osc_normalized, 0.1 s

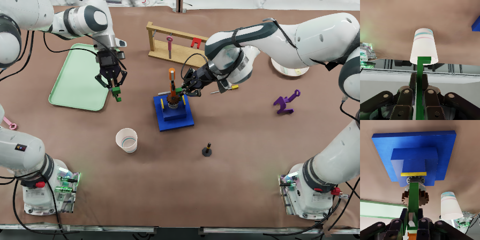R 323 -7 173, -14 71 -69, -98 -20 -2, 17. L 299 261 184, -78 -17 -61, 22 -98 -1, 7. Camera -262 6 1100, 44 -1 -90, 1 -100 2

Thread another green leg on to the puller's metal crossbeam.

[0.000, 0.000, 0.000, 0.000, 0.000, 0.000, 1.00, 0.000, 0.000, 0.000, 0.000, 0.000, 0.000, 1.00]
